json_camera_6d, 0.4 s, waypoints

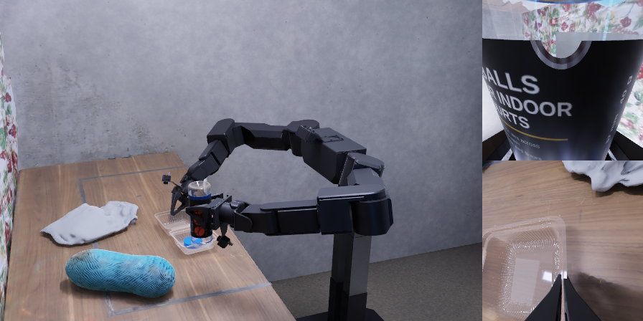R -248 189 1960, -49 84 -24, -45 -1 89, 2. L -128 129 1496, -90 -15 40, -43 31 -85, 60. Base. Camera 888, 0 -94 -34
{"right": {"position": [-0.248, 0.189, 1.960], "rotation": [-0.746, -0.548, -0.378, -0.447, -0.009, 0.895], "gripper": 0.002}, "left": {"position": [-0.128, 0.129, 1.496], "rotation": [-0.003, 0.938, 0.348, -0.428, 0.313, -0.848], "gripper": 0.060}, "base": [0.000, 0.000, 0.000]}

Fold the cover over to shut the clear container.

{"right": {"position": [-0.257, 0.182, 1.959], "rotation": [-0.731, -0.551, -0.402, -0.442, -0.065, 0.894], "gripper": 0.000}, "left": {"position": [-0.128, 0.129, 1.496], "rotation": [-0.003, 0.937, 0.348, -0.428, 0.313, -0.848], "gripper": 0.019}, "base": [0.000, 0.000, 0.000]}
